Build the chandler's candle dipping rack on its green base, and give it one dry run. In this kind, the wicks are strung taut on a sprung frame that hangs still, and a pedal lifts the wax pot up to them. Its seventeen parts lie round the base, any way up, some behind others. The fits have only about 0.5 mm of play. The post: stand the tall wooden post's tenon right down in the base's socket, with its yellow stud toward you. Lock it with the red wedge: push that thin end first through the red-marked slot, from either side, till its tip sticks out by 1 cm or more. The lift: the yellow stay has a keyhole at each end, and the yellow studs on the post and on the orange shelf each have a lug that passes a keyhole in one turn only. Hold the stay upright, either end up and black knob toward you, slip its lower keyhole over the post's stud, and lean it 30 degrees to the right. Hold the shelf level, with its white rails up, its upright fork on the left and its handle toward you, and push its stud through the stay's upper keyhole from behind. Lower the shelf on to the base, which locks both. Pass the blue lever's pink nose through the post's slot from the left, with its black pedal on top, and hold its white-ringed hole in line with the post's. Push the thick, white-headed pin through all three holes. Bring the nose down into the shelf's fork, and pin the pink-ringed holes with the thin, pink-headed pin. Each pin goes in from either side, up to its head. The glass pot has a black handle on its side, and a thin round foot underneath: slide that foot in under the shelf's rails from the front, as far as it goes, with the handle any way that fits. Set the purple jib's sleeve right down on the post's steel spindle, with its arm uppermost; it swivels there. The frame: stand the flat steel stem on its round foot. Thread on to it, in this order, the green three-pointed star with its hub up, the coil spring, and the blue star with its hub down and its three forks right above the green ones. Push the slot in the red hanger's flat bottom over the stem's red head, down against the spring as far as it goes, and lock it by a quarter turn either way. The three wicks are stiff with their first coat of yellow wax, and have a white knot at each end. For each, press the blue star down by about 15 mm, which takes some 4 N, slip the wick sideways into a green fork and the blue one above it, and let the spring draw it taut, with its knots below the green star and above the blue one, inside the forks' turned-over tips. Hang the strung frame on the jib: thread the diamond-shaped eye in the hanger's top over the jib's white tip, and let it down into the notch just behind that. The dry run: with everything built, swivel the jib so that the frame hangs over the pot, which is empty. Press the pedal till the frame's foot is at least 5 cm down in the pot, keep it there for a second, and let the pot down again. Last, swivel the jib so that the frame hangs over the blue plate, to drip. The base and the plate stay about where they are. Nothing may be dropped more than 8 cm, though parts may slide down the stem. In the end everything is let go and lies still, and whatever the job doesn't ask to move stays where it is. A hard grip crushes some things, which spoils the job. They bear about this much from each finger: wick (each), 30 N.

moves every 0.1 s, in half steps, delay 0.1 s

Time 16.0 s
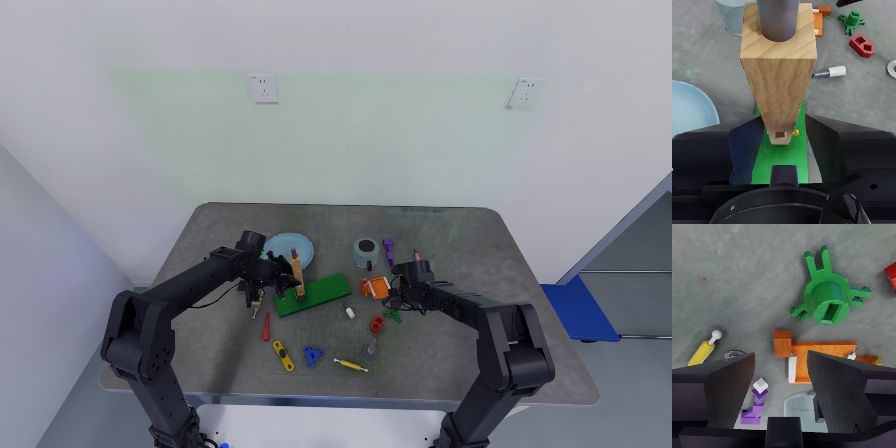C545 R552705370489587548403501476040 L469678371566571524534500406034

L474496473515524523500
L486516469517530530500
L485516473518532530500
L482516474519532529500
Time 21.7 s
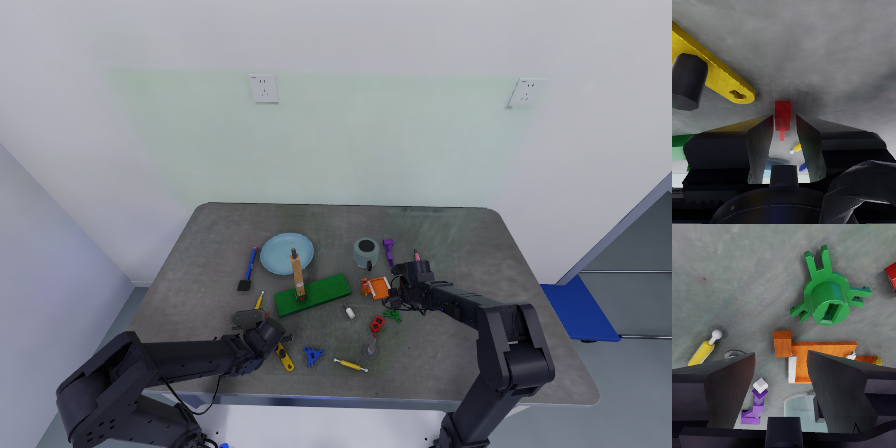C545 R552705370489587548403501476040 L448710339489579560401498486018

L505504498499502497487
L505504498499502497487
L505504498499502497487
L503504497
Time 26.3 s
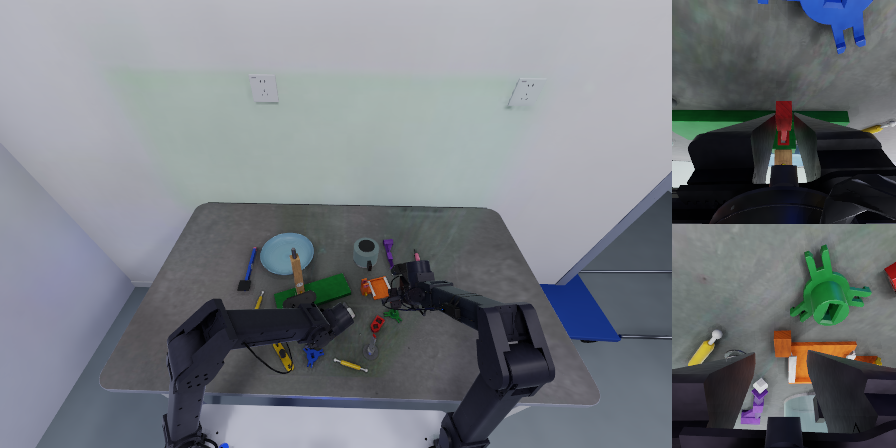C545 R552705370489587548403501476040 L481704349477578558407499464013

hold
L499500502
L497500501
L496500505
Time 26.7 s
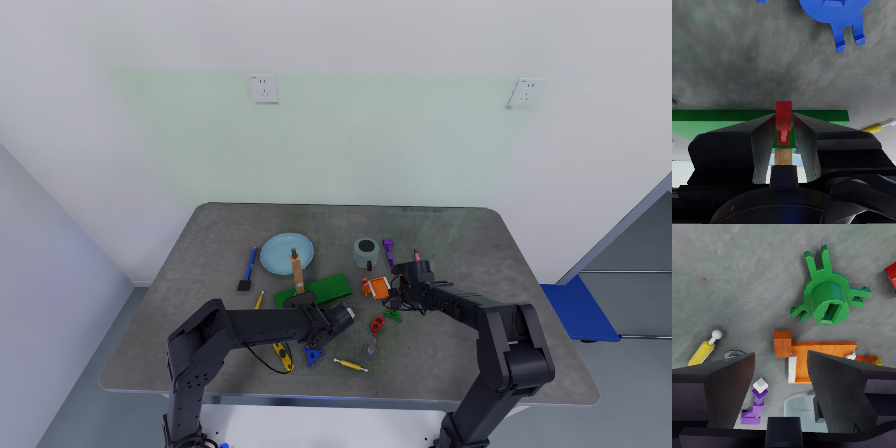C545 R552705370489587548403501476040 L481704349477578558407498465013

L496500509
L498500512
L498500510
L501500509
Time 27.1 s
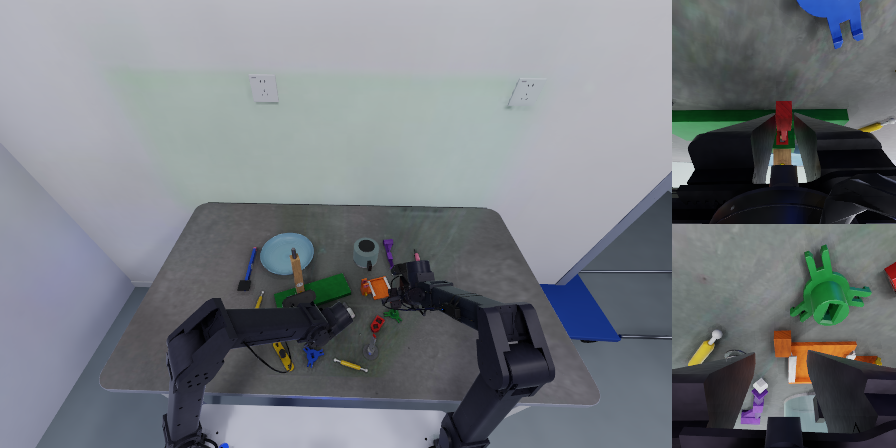C545 R552705370489587548403501476040 L480704350476578558406497465013

L502500507
L502498507
L502498507
L502500507
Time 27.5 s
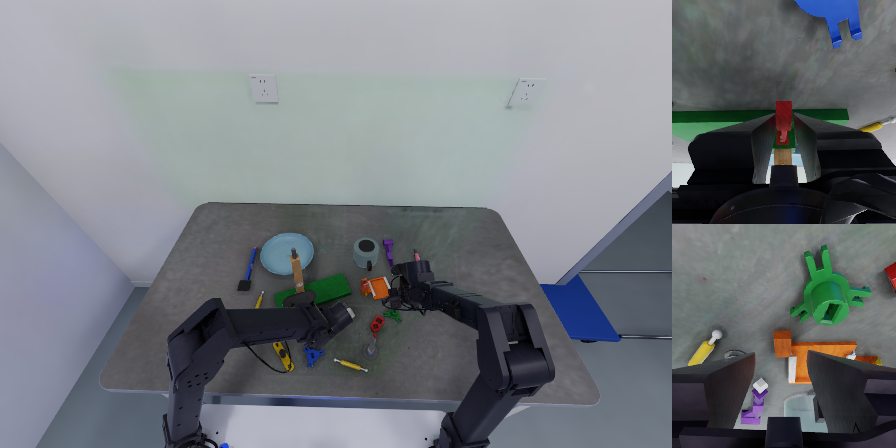C545 R552705370489587548403501476040 L480704350476578558406497466013

L500500504
hold
hold
L497500503
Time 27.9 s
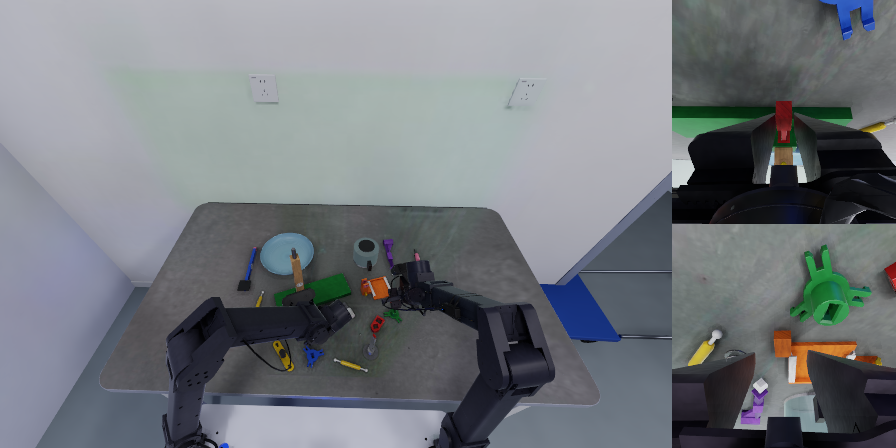C545 R552705370489587548403501476040 L480704351477578558406499465013

L495500509
L495500513
L498502512
L497502514
L497500514
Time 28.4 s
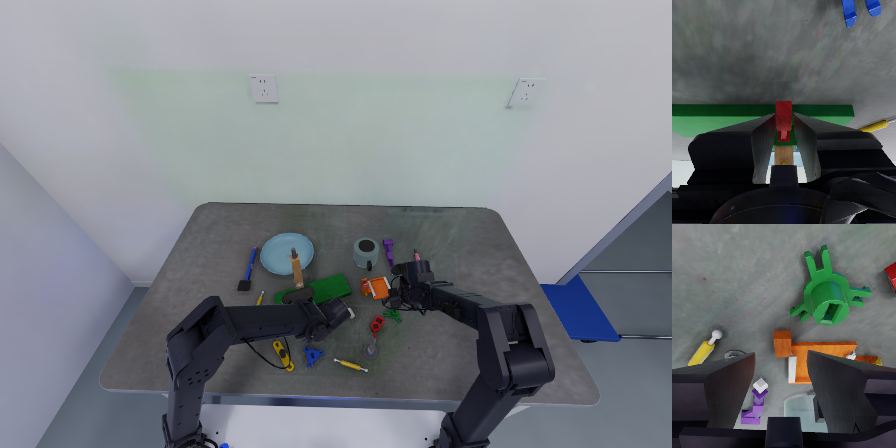C545 R552705370489587548403501476040 L479704353477578558406498465013

L496500516
L498500512
L497500514
L496500516
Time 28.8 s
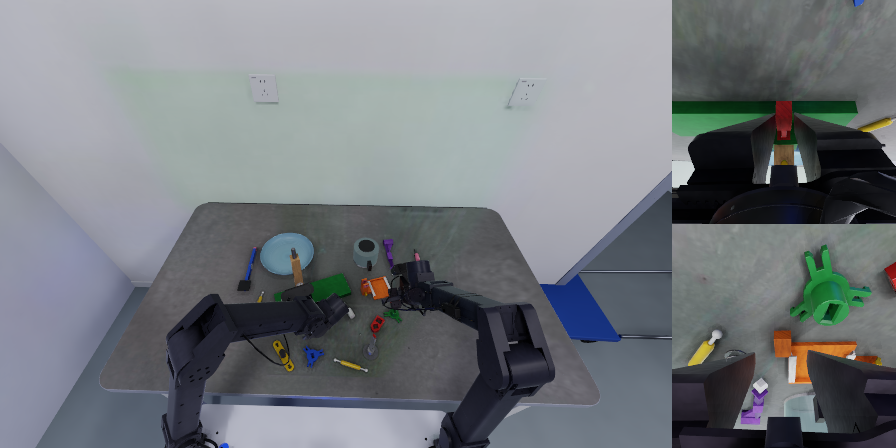C545 R552705370489587548403501476040 L479704355477578558406498465013

L495500518
L497500514
L497500514
L496500516
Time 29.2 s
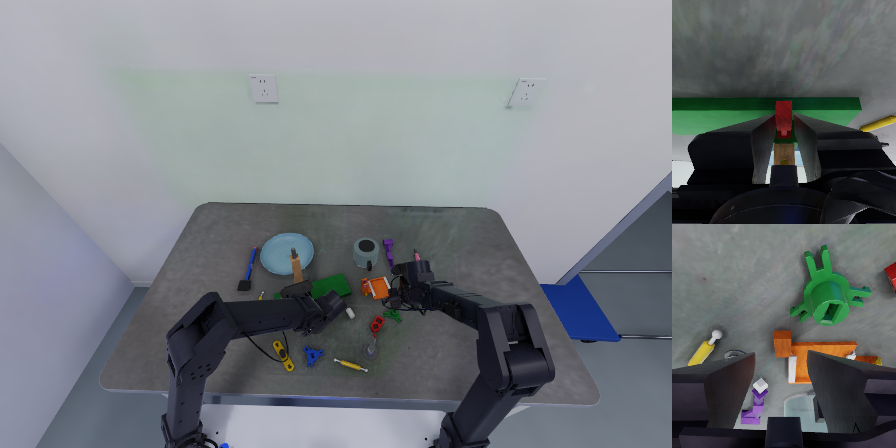C545 R552705370489587548403501476040 L478705357477579558406498465013

L495500518
L497500514
L497498514
L496498516
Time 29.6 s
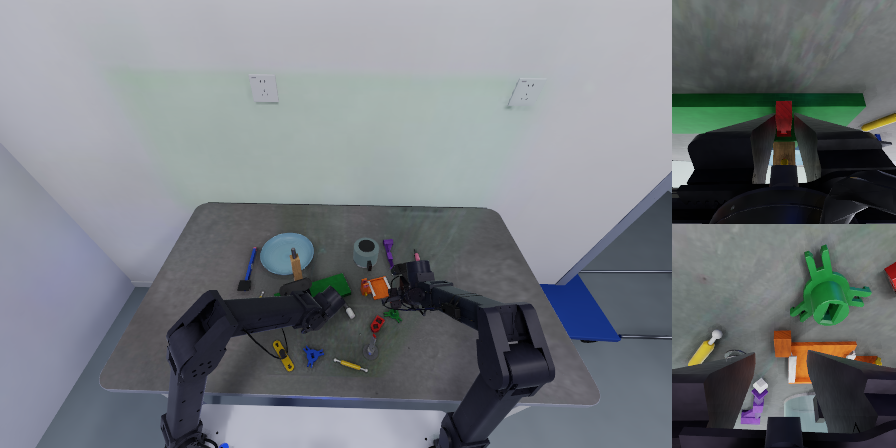C545 R552705370489587548403501476040 L477705359477579557406498465013

L495498519
L495498518
L496498516
L500500500500500500490
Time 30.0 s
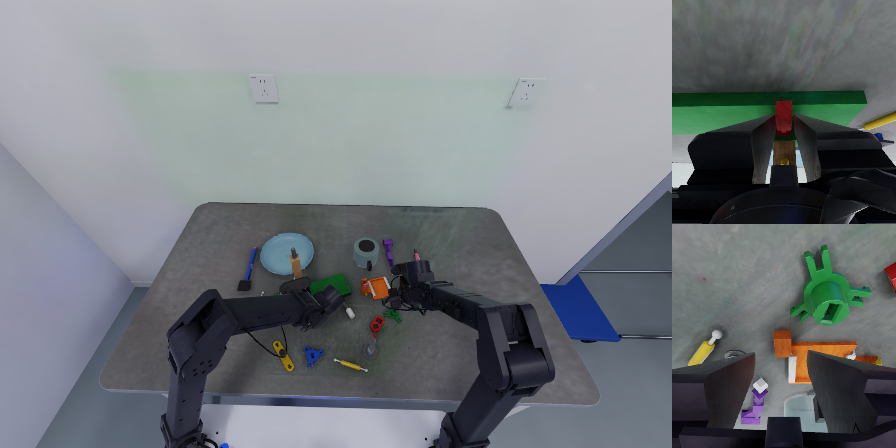C545 R552705370489587548403501476040 L477705360477579557406497466013

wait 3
L499502502503498499490
L501502503506498500490
L501504503508496501490
L503504503510496502490
L499504508506498500490
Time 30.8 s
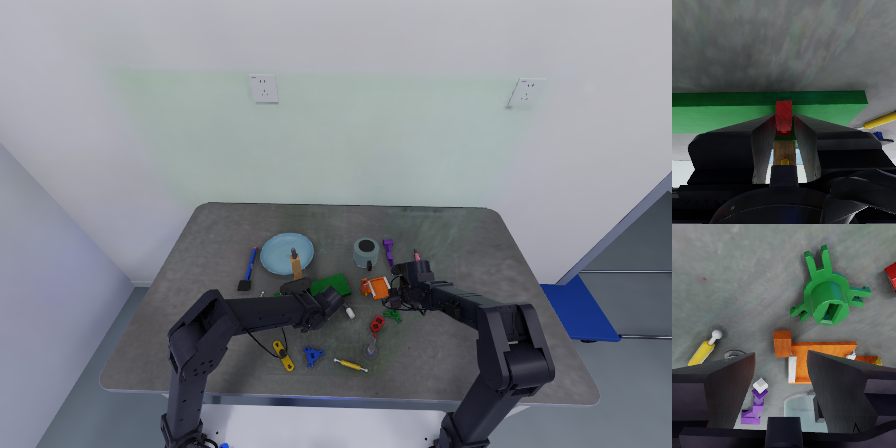C545 R552705370489587548403501476040 L477705360476578558406497466013

L498502512
L498502512503500499490
L498502510
L500502511
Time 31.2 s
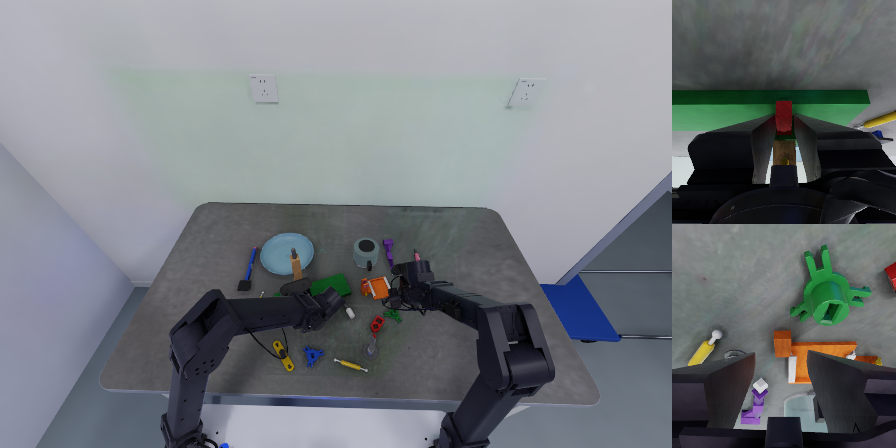C545 R552705370489587548403501476040 L476705361475576560407498465013

L500500500500500500490
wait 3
L500500500500500500514
L500500500500500500512
L500500500500500500510
hold
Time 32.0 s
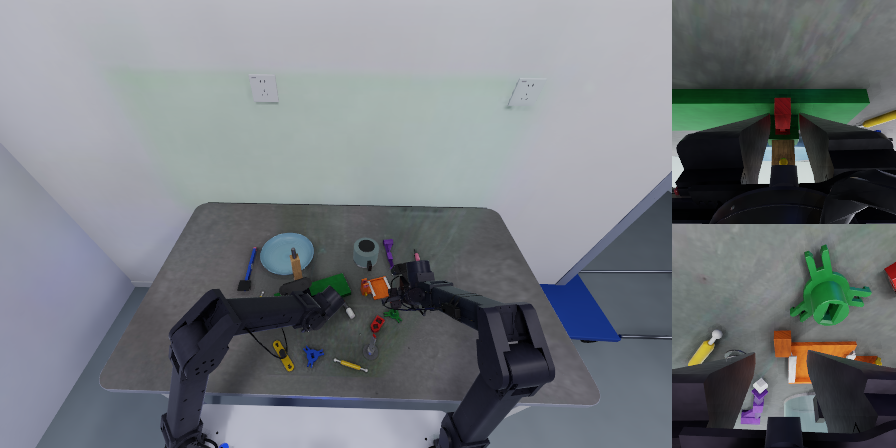C545 R552705370489587548403501476040 L476705362475576560407497464024

L504496495
L505492491
L511472472499498497500
L515450454498496495500
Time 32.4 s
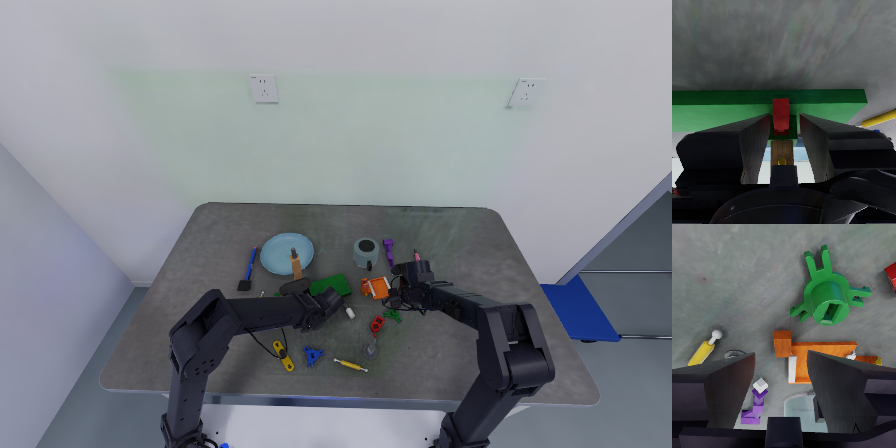C545 R552705370489587548403501476040 L476705361475576560407497464024

L505462453490486486500
L488486459483476478500
L479506460476470474508
L481508461475470471507
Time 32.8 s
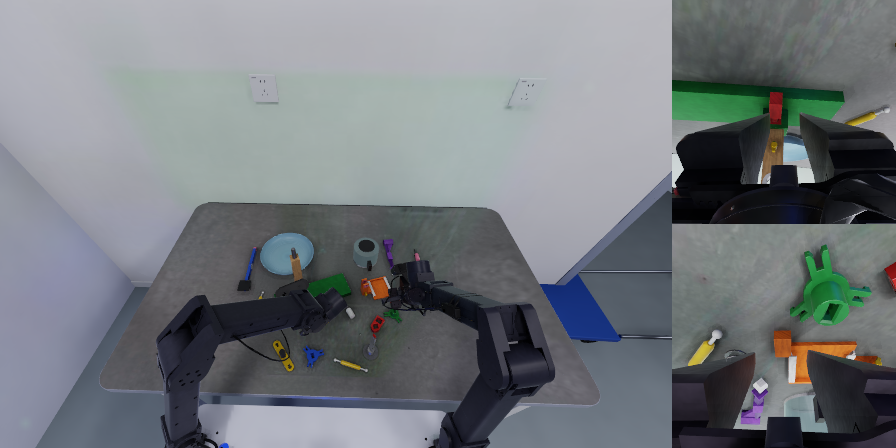C545 R552705370489587548403501476040 L476699354476582553410502456025

L483506459475470469505
L484506458475470469500
L484506458477470470500
L485506460476470472500
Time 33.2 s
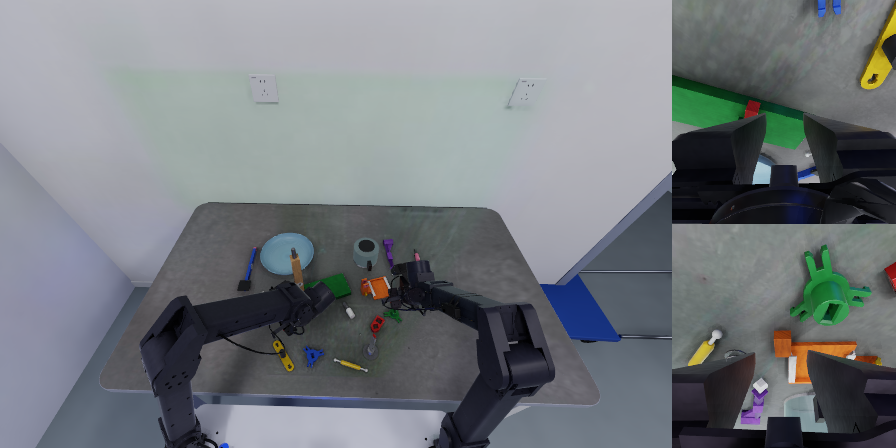C545 R552705370489587548403501476040 L473699349482590539420510441031

L485506460476470472500
L486504458475472471500
L486504458475472469500
L488502459475472469500
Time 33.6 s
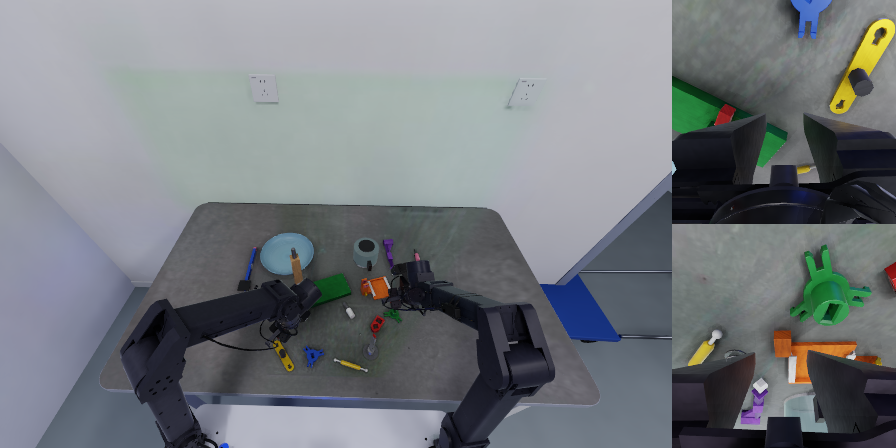C545 R552705370489587548403501476040 L469700342494597522436513424031

L490502460477470470500
L490502460476470472500
L490502460477470470500
L490502460477472470500
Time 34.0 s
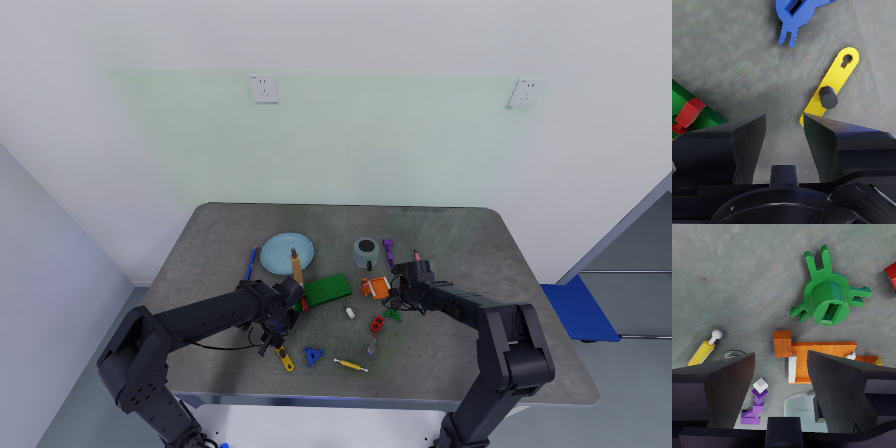C545 R552705370489587548403501476040 L465700336507599509454511412031

L492500465479474471500
L494498470482478474500
L498498476484482479500
L502496484490490486500
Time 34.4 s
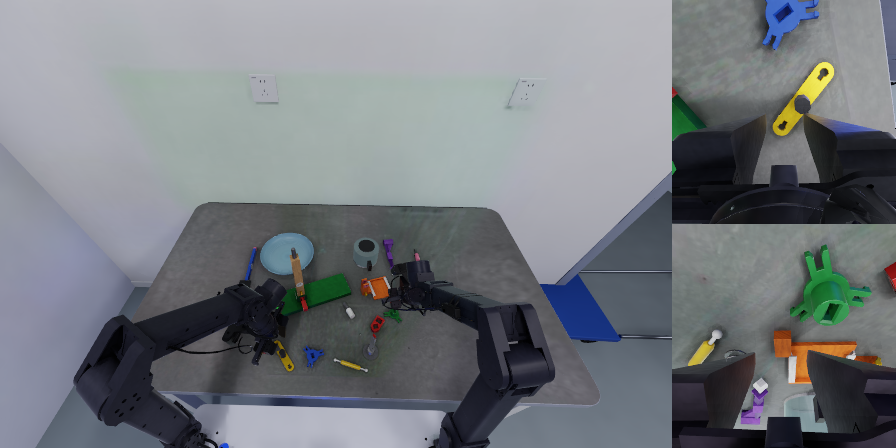C545 R552705370489587548403501476040 L461701331521598500471506405031

L502496484492492488500
L500496483490490486500
L499498480489488485500
L498498482489486485500
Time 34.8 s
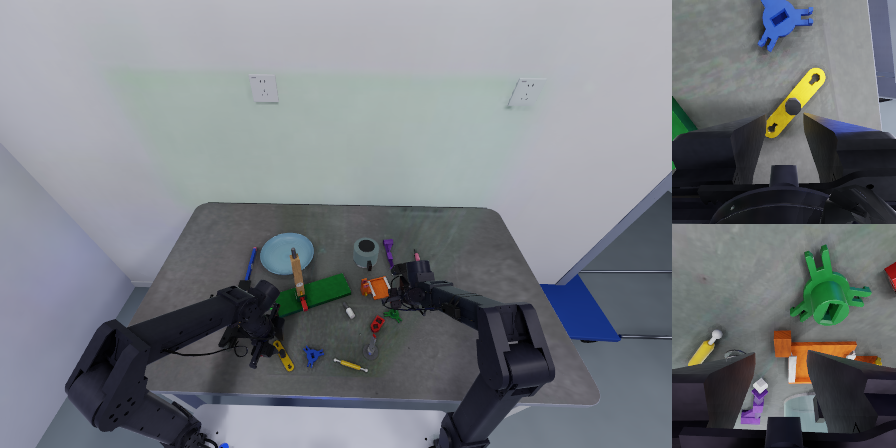C545 R552705370489587548403501476040 L461701329527596497476504403031

L500496483490488486500
L504496489493494489500
L505496493496498494500
L506496496
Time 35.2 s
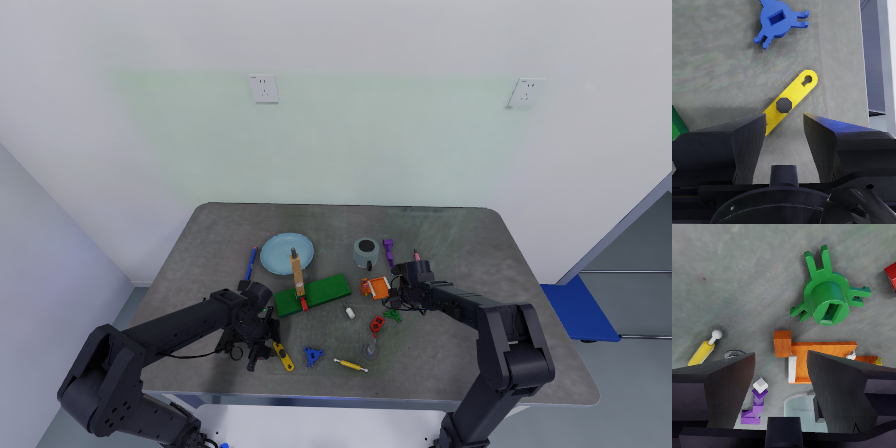C545 R552705370489587548403501476040 L460701327533594495483500401031

L504496495
L504496495
L504496495
L504498495
L501498496
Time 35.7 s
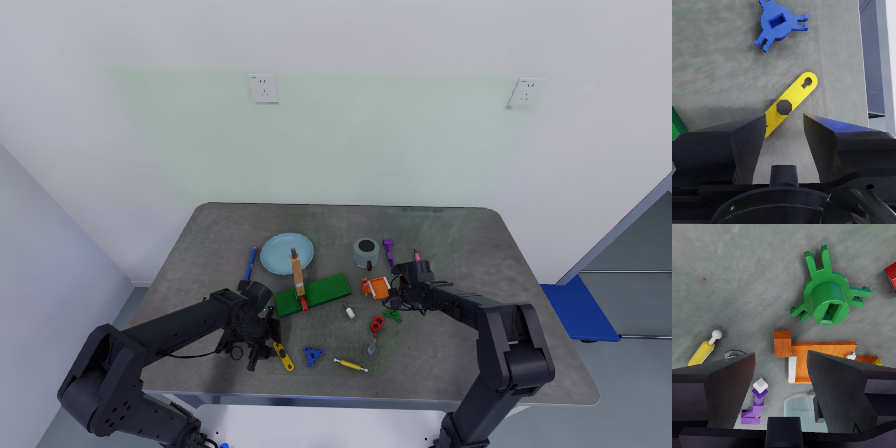C545 R552705370489587548403501476040 L460701327534594494483500401031

hold
hold
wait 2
R497512507 L505512498
R495520513 L510522497
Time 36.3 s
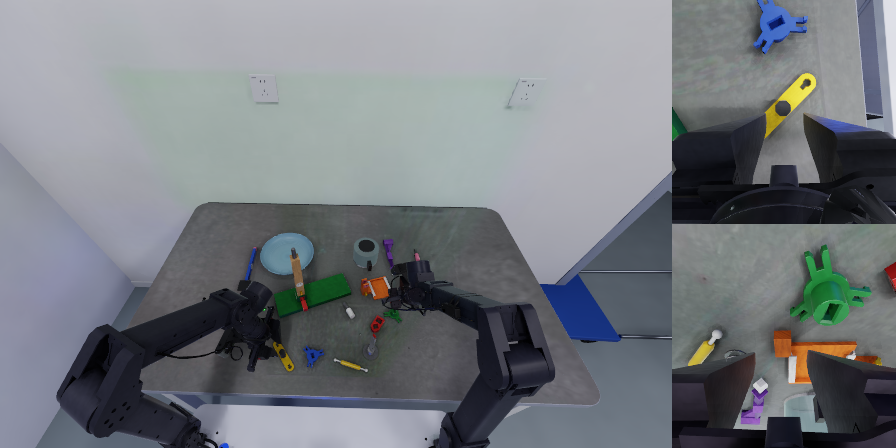C545 R551705370489587548403501476040 L460701326535594494484500401031

R494522515 L511526500
R495514513 L510522502
R495512513 L507518503
R496510511 L506514502
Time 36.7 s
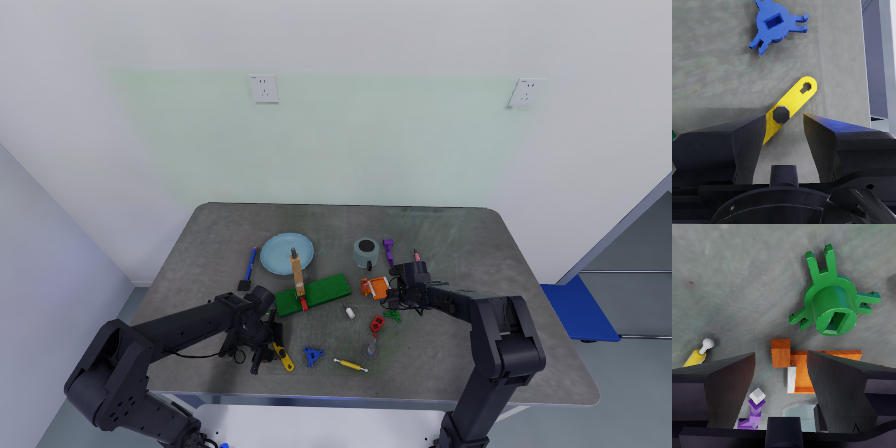C545 R551709372489587547403500476040 L461704326535594494484499401031

R498510510 L506514502
R498510510 L506516500
R498510510 L504516500
R500506506502500501461 L502510501502500501468
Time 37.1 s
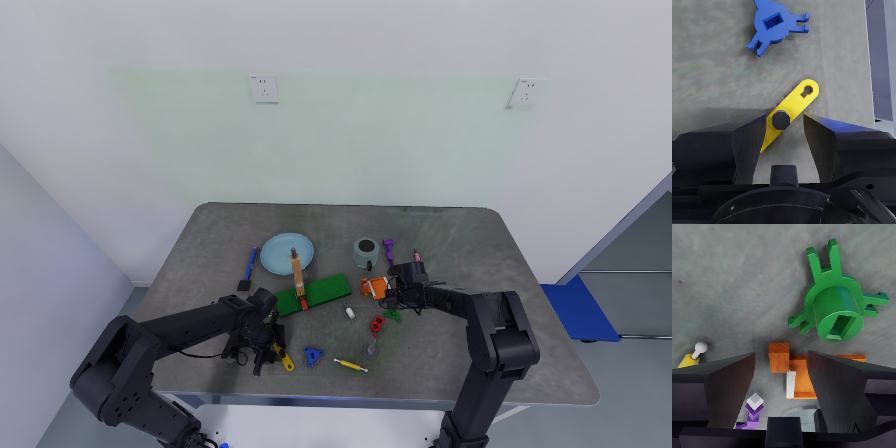C545 R550711373489587548403500476040 L463707326535594493484499401031

R500502504502500501461 L501506503502500501468
R501500503502500501474 L499504502502500501481
R500502500500500500486 L499504502502502501485
R499500502500500500486 L499504502502502501485
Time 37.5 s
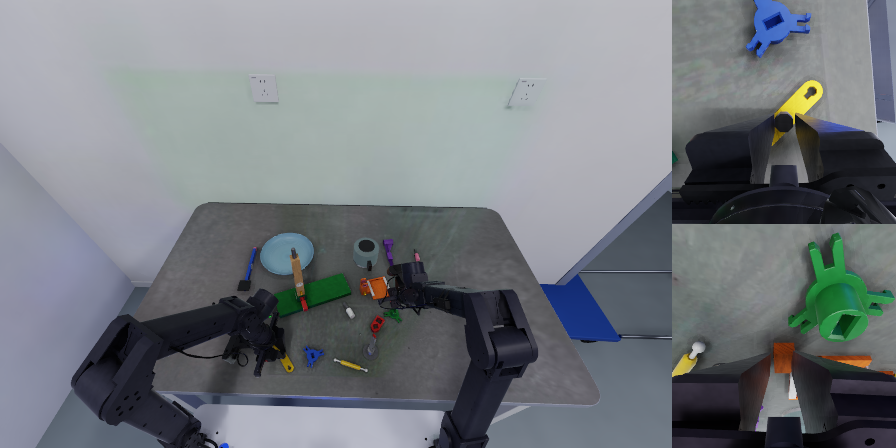C545 R550712374488587548403501476016 L463708326535593494484500401015

R500500500500500500486 L499504502502500501485
L499504502
L499504502
L499504502
L499504502
L499504502
L499504502
L499504502
L499504502
R498470499 L499474502
R498440499 L499442502
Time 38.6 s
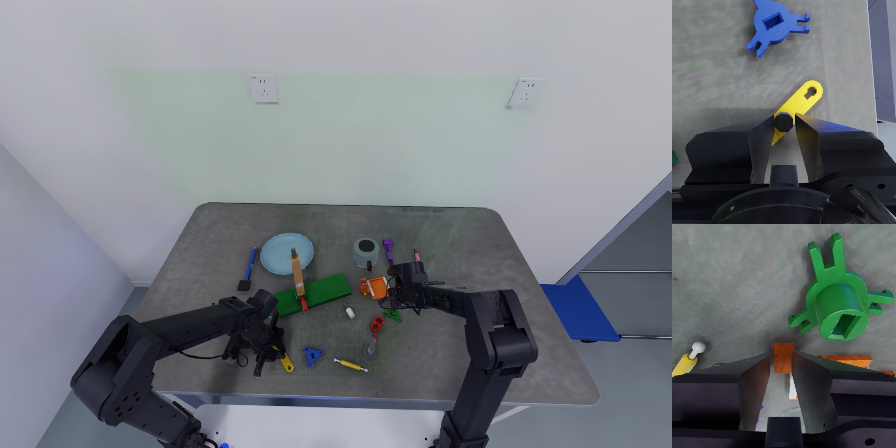C545 R550712374488587548403500476016 L463707326535593494484500401015

R476428506500498500490 L503442508511502506490
R453436510500496500490 L505464510517504511490
R448458506 L502484511517502513490
R450460507498496499490 L503486520521502512490
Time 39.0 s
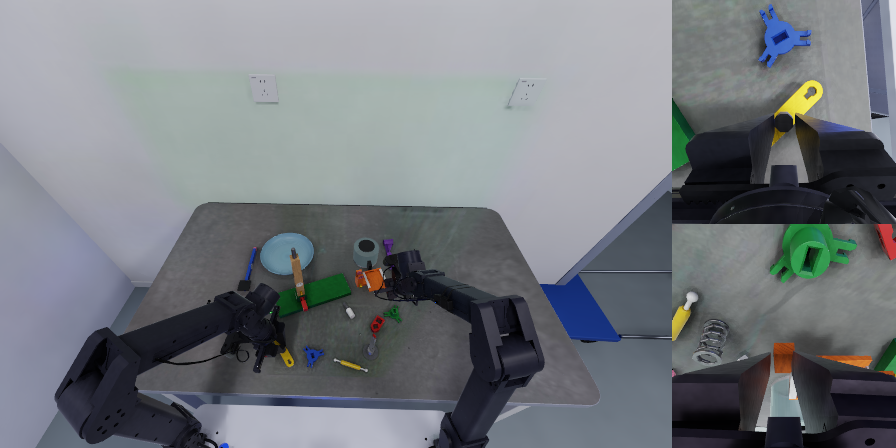C545 R544700376487587548404501473016 L464699327532595500482507402015

R447458510 L506486524525502514490
R440458511498496499490 L509486527527502513490
R438458511498496499490 L509486531527502513490
R441458510498496499490 L508486531529502513490
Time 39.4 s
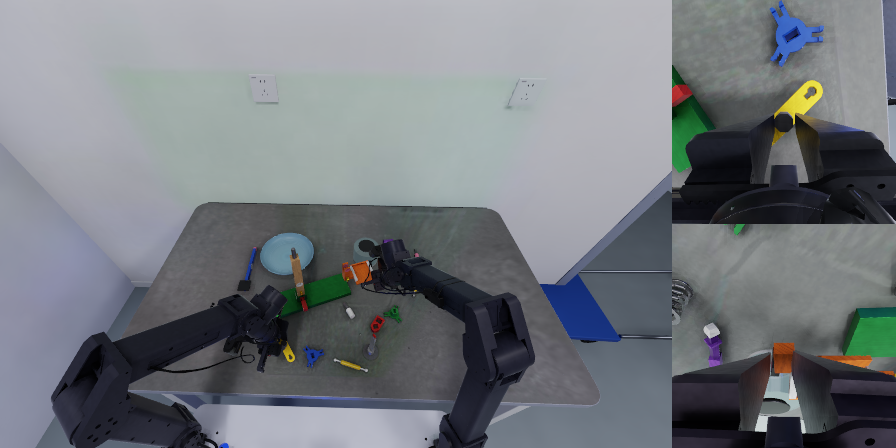C545 R533692378486587548405501470016 L465698330524596513479518404015

R443458510498496499490 L508484531529502513490
R442458512 L508484531529502513490
R442458512498498499490 L508486531529502513490
R441460510498496499490 L508484531529502513490
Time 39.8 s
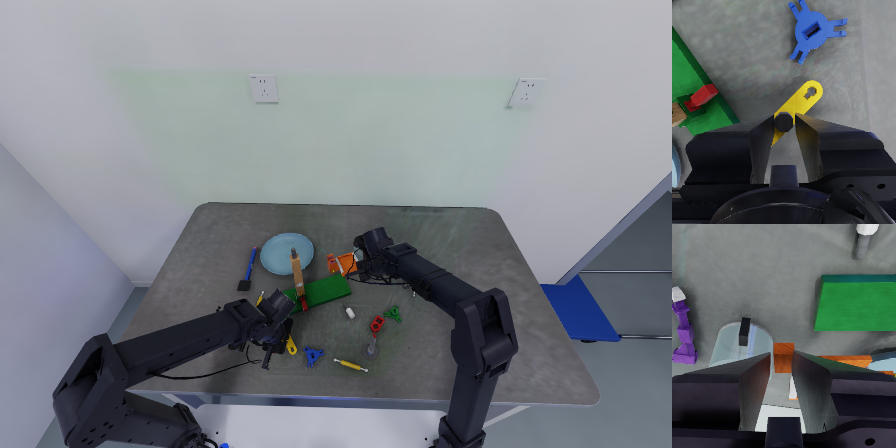C545 R521684381484587547406501466016 L467696334516595528474531409015

R466476504 L509484533532504517490
R492492499 L510482536538504519490
R505500498 L512480541542504520490
R504498501 L512478543542504520490
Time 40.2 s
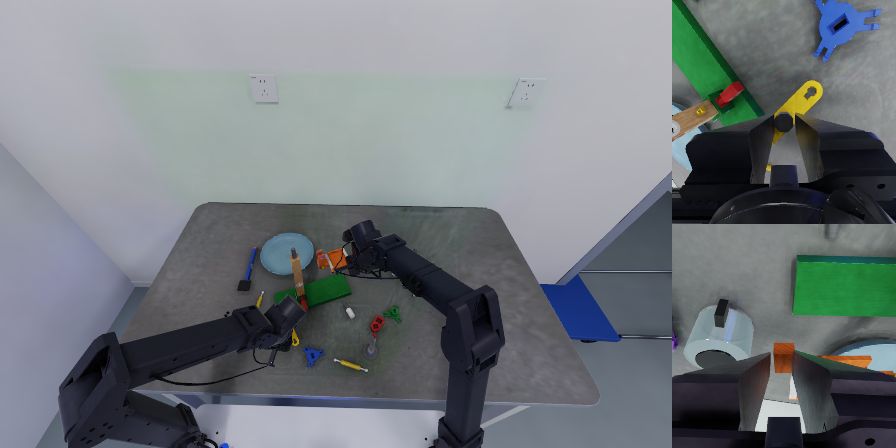C545 R515680382482587546407501464016 L469694338508589545468545417015

L510480542541504522490
L510478540543506523490
L510478540543506523490
L512476541543506521490
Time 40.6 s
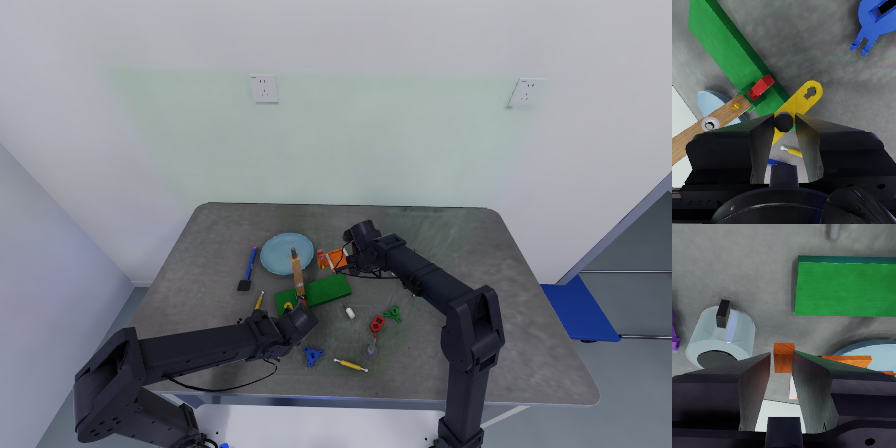C545 R515680382483587546407501464016 L472691344499576565459559431015

L512474541543504521490
L513474539543504523490
L513472539543504523490
L512472537543504523490
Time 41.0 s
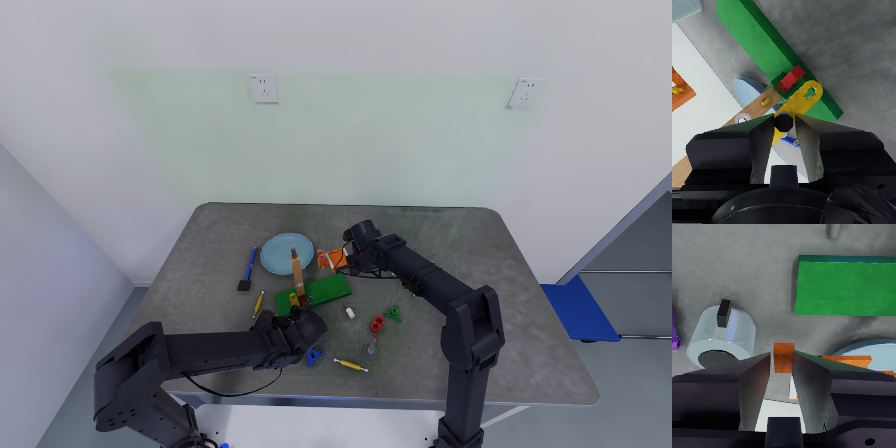C545 R515680382483587546407501464016 L474689350494557582448568448015

L513470535542504520490
L511472532536504518490
L509474527529504513490
L505482521520502510490
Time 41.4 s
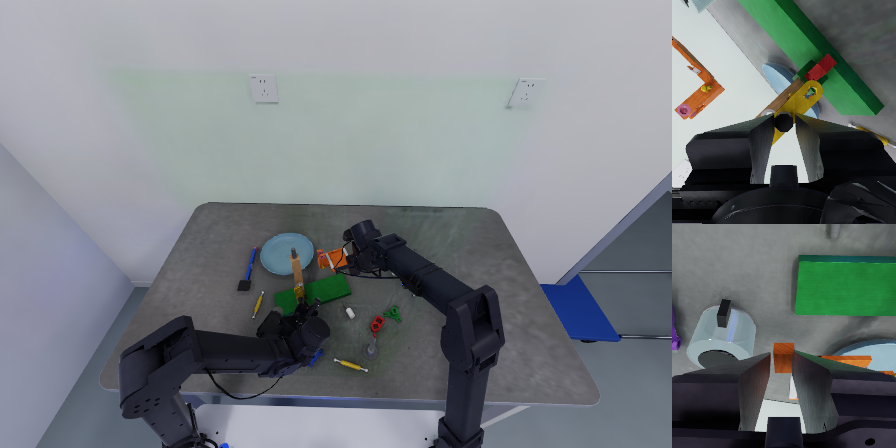C545 R515680382483587546407501464016 L477687355491537592438571466015

L501488520514500508490
L497494518511500506490
L497496520511500506490
L497494520511500504490
